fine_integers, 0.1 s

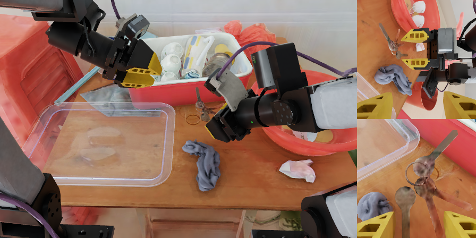R 252 -73 87, 53 55 -64, 79 -61 13, 41. L 262 62 193, -5 -88 -46, -44 -40 81, 44. Camera -181 -14 499, 72 4 -69, 4 -100 -2
25181,-7268,8728,-23222,-12278,-11637,4064,26211,6215,19260,19999,-4960,2303,4370

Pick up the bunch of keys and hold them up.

25384,-5298,13100,-19641,-14654,-13743,2174,26188,6204,19276,19996,-4968,2323,4368
